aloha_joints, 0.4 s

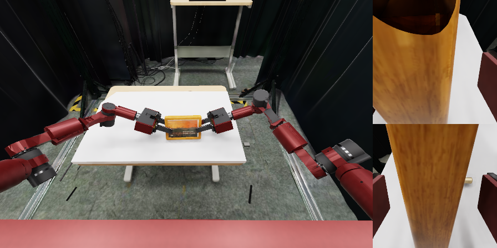R joints 156 -79 -136 -43 -64 -80 123, 601 -58 65, -12 94 -32, 93 0 -36, 57. L joints -133 -77 150 -49 56 -63 -100, 592 76 70, -13 -94 -31, -93 1 36, 57. Torso joints 473. Base. Head 0 48. Camera 95 0 648, 67 0 -75, 0 -100 0
[-2.317, -1.346, 2.623, -0.853, 0.978, -1.096, -1.740, 0.61, 2.730, -1.382, -2.375, -0.754, -1.122, -1.395, 2.143, 0.61, 0.473, 0.000, 0.000, 0.000, 0.000, 0.837]

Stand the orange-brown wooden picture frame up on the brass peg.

[-2.314, -1.308, 2.562, -0.874, 1.011, -1.155, -1.765, 0.62, 2.736, -1.330, -2.364, -0.777, -1.108, -1.436, 2.153, 0.62, 0.473, 0.000, 0.000, 0.000, 0.000, 0.836]
